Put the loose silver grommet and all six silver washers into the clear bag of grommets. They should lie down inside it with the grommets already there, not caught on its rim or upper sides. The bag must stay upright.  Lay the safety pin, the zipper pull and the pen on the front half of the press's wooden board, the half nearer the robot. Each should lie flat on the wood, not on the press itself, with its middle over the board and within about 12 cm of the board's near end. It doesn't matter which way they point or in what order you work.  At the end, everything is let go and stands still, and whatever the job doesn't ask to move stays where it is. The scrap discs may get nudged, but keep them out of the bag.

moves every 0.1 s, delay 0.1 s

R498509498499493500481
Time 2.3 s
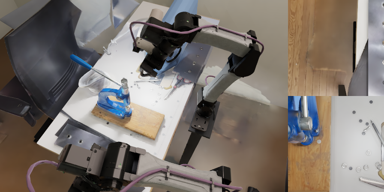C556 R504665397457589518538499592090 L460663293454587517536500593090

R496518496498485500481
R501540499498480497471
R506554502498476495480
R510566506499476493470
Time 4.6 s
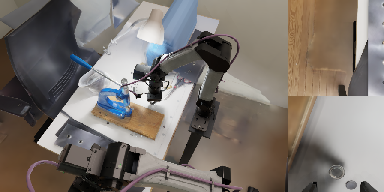C556 R512733400493600500497499600033 L460663293454587517536500593090

R505502498
R504501499
hold
hold
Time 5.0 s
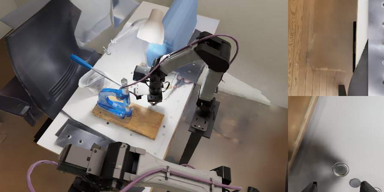C556 R513734399495600500496500600033 L460663293454587517536500593090

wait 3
R496505502500499502500
R493509503500499503500
R494514504500499503500
R495516504
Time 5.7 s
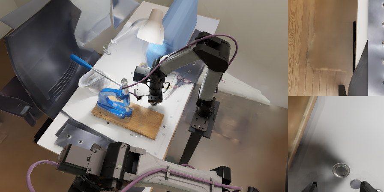C556 R513735399496600500495500600033 L460663293454587517536500593090

R496513504500501503500
R496511503500501502500
R495507503
R497506503
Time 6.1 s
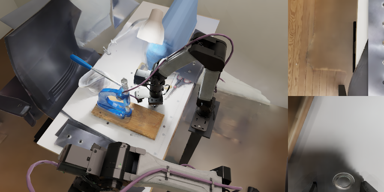C556 R514740399497600500494500600033 L460663293454587517536500593090

R498503502500501501500
R498502502
R499502502
R498502503
R498502502
R498502502
R498502502
R498502503
R498502503
R498502502
R498502502500501501478
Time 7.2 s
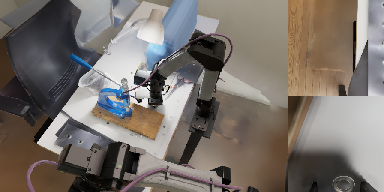C556 R514741399497600500494500600033 L460663293454587517536500593090

R498502502500501501478
R498502502500501501487
R499502502500501501495
R499502502
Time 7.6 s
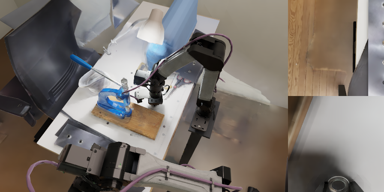C556 R514741399497600500494500600016 L460663293454587517536500593090

R499502501
R500502501500501500506
R500502501
R500502501
R500502501
R499502501
R500502501
R500502501
R500502501
R504497500499501498500
R509492499498501496500
R502480506499505500500
R495467512500509503500
R473454526504516512500
